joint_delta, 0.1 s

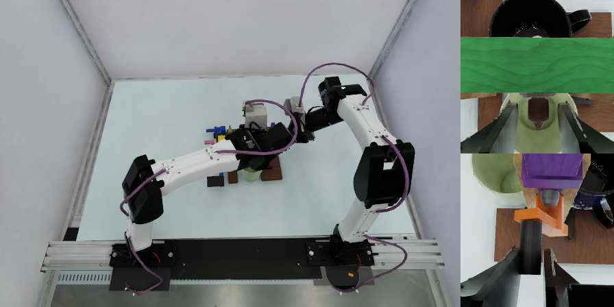R joints 6 102 87 -72 -59 -87, 316 -148 179, -6 86 -51, 100 7 0, 12. L joints -63 109 98 -50 -48 -54, 294 -40 190, 81 4 -58, 6 -100 1, 26. Camera -185 7 961, 50 2 -87, 0 -100 -3

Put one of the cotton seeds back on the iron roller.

R500500500500500500488 L475503575392495468499
